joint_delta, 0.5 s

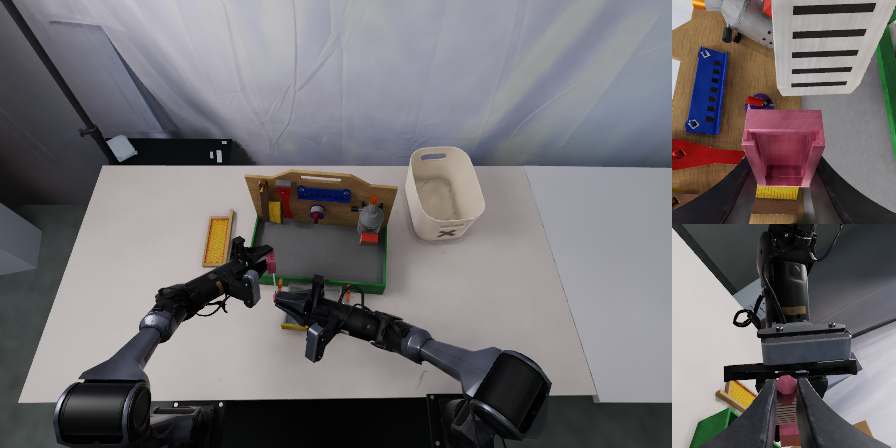R joints 50 94 -38 -30 -50 -39, 221 89 242, 33 94 -9, 52 -10 85, 12. L joints -1 88 -34 75 -45 23, 343 140 187, 62 -68 -40, -49 6 -87, 34. Camera -7 -1 988, 48 -3 -88, -2 -100 2

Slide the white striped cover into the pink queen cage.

R491515484496479503488 L500500500500500500466
